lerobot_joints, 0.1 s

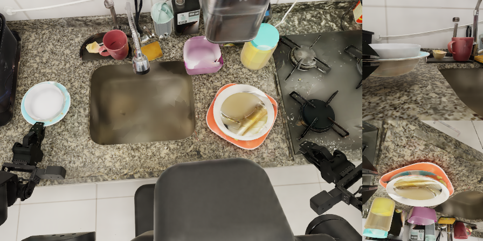R joints 56 -25 -46 -127 41 -47 34, 258 -340 132, 71 41 -57, 50 28 82, 13. L joints 0 88 -60 -95 -10 1 47, 401 483 63, 96 -17 -20, -20 3 -98, 2. Camera 96 39 957, 31 -2 -95, -7 -100 0
{"right_j1.pos": 56.3, "right_j2.pos": -24.6, "right_j3.pos": -46.0, "right_j4.pos": -127.1, "right_j5.pos": 41.2, "right_j6.pos": -46.6, "right_j7.pos": 33.6, "right_grip.pos": 13, "left_j1.pos": 0.2, "left_j2.pos": 88.1, "left_j3.pos": -59.9, "left_j4.pos": -94.8, "left_j5.pos": -9.5, "left_j6.pos": 1.5, "left_j7.pos": 46.8, "left_grip.pos": 2}

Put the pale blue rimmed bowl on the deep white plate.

{"right_j1.pos": 56.3, "right_j2.pos": -24.6, "right_j3.pos": -46.0, "right_j4.pos": -127.1, "right_j5.pos": 41.2, "right_j6.pos": -46.6, "right_j7.pos": 33.6, "right_grip.pos": 12, "left_j1.pos": 0.4, "left_j2.pos": 88.6, "left_j3.pos": -60.0, "left_j4.pos": -96.3, "left_j5.pos": -9.7, "left_j6.pos": 2.5, "left_j7.pos": 46.9, "left_grip.pos": 0}
